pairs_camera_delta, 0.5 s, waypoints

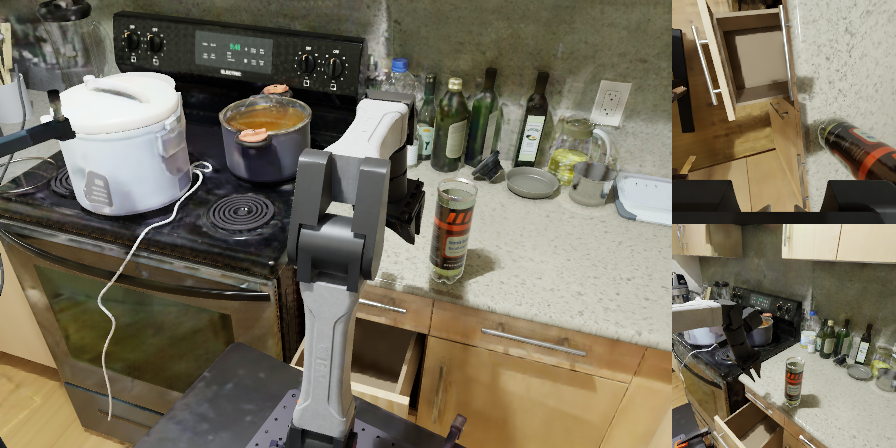R 131 17 911, 9 64 76, 43 -71 55, 20. Camera 1189, 0 -82 -58

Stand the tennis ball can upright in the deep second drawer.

position x=+67 y=-85 z=+5 rotation rx=+11.6 ry=+2.8 rz=-7.2 grip=-1
